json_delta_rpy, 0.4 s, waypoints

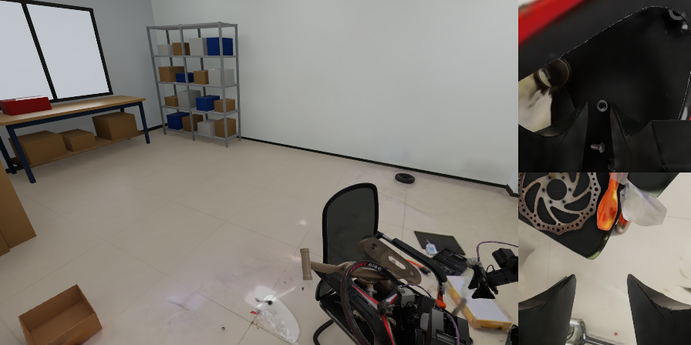R 225 -358 155, 54 46 -71, 64 -77 -1, 50. L 331 -53 18, 72 -24 -65, -32 -95 -1, 21. Camera -65 853 1127, 81 -40 -43, -44 -90 0

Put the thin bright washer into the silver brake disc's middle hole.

{"right": {"rotation": {"roll": -0.1, "pitch": 0.1, "yaw": -0.1}, "grip": 0.58}, "left": {"position": {"x": 1.1, "y": -2.7, "z": -1.1}, "rotation": {"roll": -0.5, "pitch": -0.2, "yaw": -0.2}, "grip": 0.25}}
